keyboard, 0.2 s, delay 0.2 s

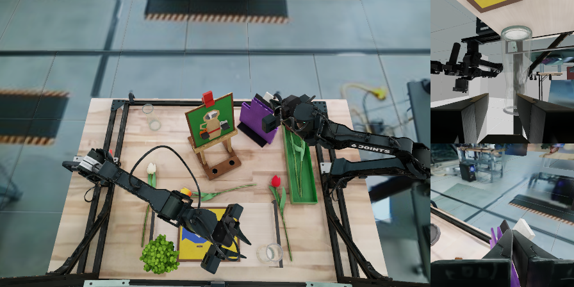R 202 778 522, -51 26 82, 85 0 53, 0. L 79 778 38, 83 37 -41, 44 1 90, 33. Camera 1040, 0 91 42, 100 0 0

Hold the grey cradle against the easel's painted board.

R> a9 r2 s6 i1 q1 l3 z26 L> a33 r36 w21 k5 q3 l2 x5
